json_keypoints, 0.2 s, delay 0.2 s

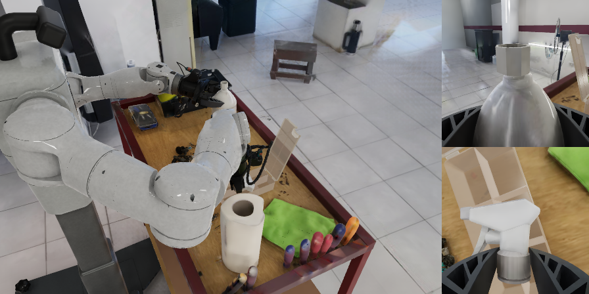R 426 -153 52, 21 14 -97, -29 -94 -20, 29. L 539 153 143, 72 -68 -14, -68 -73 1, 68. Camera 81 -784 810, 33 69 -65, 90 -43 0
{"right": {"points": [400.7, -169.7, 168.1, 432.7, -129.9, 56.8, 418.5, -176.2, 47.1]}, "left": {"points": [451.9, 234.0, 160.1, 508.3, 120.4, 143.7, 568.8, 184.9, 142.9]}}

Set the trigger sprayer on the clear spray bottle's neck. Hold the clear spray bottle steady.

{"right": {"points": [400.6, -169.7, 173.3, 428.4, -143.6, 59.1, 422.6, -162.3, 55.2]}, "left": {"points": [451.9, 235.3, 160.1, 522.2, 136.6, 143.3, 554.7, 171.2, 143.0]}}
